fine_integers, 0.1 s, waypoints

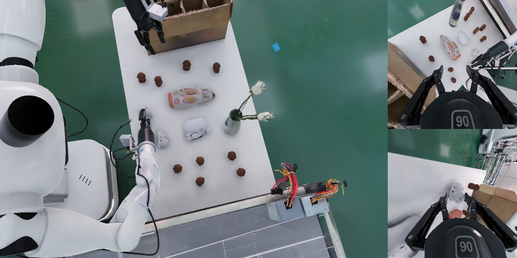R 240 207 43, -4 78 -63, -16 61 77, 52. L 355 401 287, 26 -47 -84, -58 -77 25, 69. Camera 404 -215 1333, 4 24 -97, 99 -15 0
24040,20674,4319,-2516,27917,13424,5227,35472,40116,28686,25728,-7679,5670,6917

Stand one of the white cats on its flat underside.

23842,20705,3719,-2445,27953,13499,1102,35472,40112,28786,25758,-7534,5816,7028
